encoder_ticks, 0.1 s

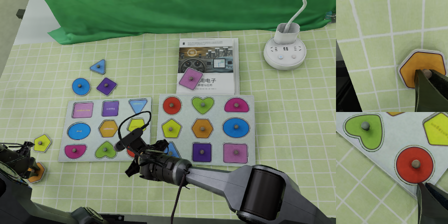R joints 71 128 -94 -22 38 43, 222 179 22, 34 30 -89, 67 -74 0, 4. L joints 56 96 -52 -2 48 -27, 160 532 23, -1 -1 -100, 99 -10 -1, 12. Camera 1 -5 837, 41 13 -90, 6 -99 -12
2852,3508,978,1798,2480,2532,4,2684,3146,1455,2029,2595,1741,12

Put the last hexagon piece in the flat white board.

2852,3515,990,1795,2465,2535,4,2556,3063,1474,2046,2617,1813,7
